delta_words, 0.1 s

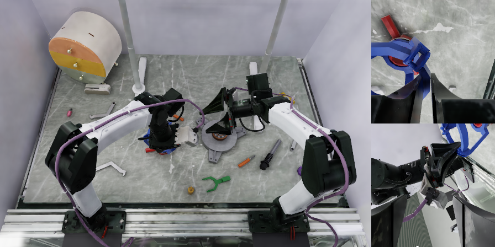R 95 744 452, -94 35 2, 32 87 -39, 69. L -53 853 401, 26 96 -7, -9 -5 -99, 11. Camera 954, 3 86 51, 100 -4 0

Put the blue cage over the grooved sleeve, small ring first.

R right 0 open 1 L right 2 down 9 away 2 ccw 1 tipleft 1 close 11
